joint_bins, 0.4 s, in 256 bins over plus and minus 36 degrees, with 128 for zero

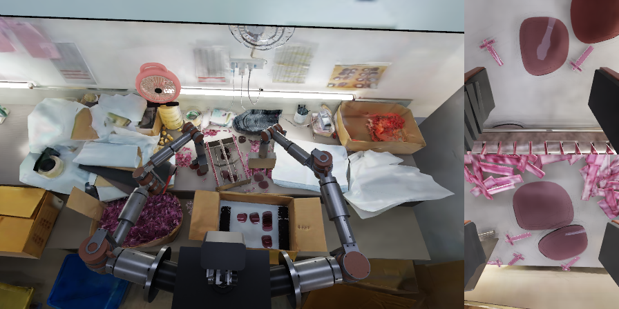R joints 0 86 -15 -33 112 90 37, 528 -171 212, -20 -1 -98, 5 -100 0, 72. L joints 10 87 -28 -43 116 -99 26, 548 152 219, 0 0 -100, 96 30 0, 60. Camera -94 -12 1430, 52 0 -86, 4 -100 2

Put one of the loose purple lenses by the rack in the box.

125 128 127 126 127 124 130 254 131 128 129 130 129 132 129 214
